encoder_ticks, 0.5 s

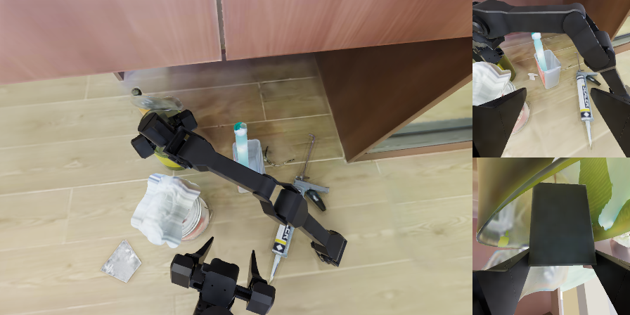R joints 33 134 130 -29 19 -163, 574 72 223, 83 16 -53, -14 99 7, 67. L joints -60 50 73 -59 -12 -9, 153 36 337, 57 -58 -58, -71 -70 0, 85. Camera 164 14 828, 31 -16 -94, -47 -88 -1
2418,3577,3524,1714,2260,189,67,1361,2622,2883,1373,1913,1948,85

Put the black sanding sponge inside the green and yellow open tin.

2418,3582,3529,1711,2260,189,60,1361,2622,2883,1373,1913,1948,86
